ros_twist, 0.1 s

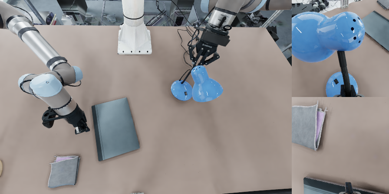R 679 -258 57, 34 13 -93, -91 -21 -36, 0. L 463 272 265, 38 -19 -91, -44 -90 0, 13. Camera 803 6 704, -42 7 -91, 6 100 5

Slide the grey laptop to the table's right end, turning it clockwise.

right_twist: {linear: {x: 0.012, y: -0.005, z: -0.032}, angular: {x: 0.01, y: -0.02, z: 0.02}}
right_gripper: {position: 0.000}
left_twist: {linear: {x: 0.005, y: -0.014, z: -0.001}, angular: {x: 0.00, y: 0.00, z: 0.00}}
left_gripper: {position: 0.000}
